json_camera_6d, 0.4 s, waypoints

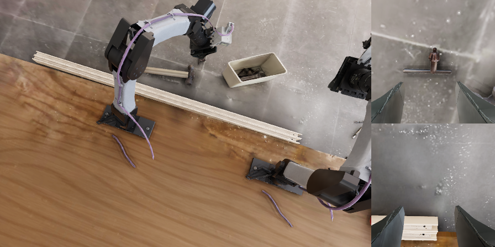R 480 -119 732, 16 -33 93, 96 28 -6, 42. L 70 -293 956, 48 20 85, -6 98 -20, 43. Camera 920, 0 -21 -98
{"right": {"position": [0.480, -0.119, 0.732], "rotation": [0.241, -0.901, -0.360, 0.958, 0.281, -0.063], "gripper": 0.042}, "left": {"position": [0.070, -0.293, 0.956], "rotation": [0.875, -0.045, -0.482, -0.059, 0.978, -0.199], "gripper": 0.043}}

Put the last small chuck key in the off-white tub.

{"right": {"position": [0.480, -0.119, 0.732], "rotation": [0.241, -0.902, -0.359, 0.958, 0.281, -0.064], "gripper": 0.042}, "left": {"position": [0.073, -0.280, 1.010], "rotation": [0.866, 0.003, -0.499, -0.128, 0.968, -0.217], "gripper": 0.042}}
